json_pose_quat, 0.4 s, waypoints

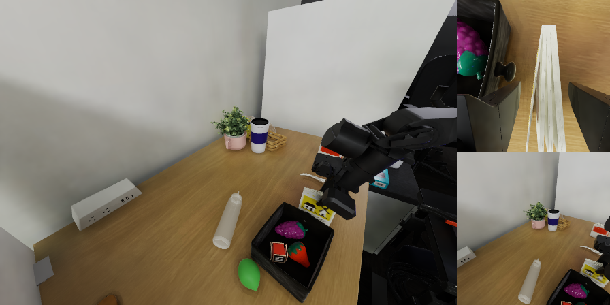R 486 145 298, 37 3 -93, 9 -100 0, 40. Camera 491 538 652, 54 -66 -53, -79 -61 -4
{"arm": {"position": [0.486, 0.145, 0.298], "rotation": [0.007, -0.981, -0.046, -0.190], "gripper": 0.040}}

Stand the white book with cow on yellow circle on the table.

{"arm": {"position": [0.488, 0.145, 0.292], "rotation": [0.007, -0.981, -0.047, -0.190], "gripper": 0.033}}
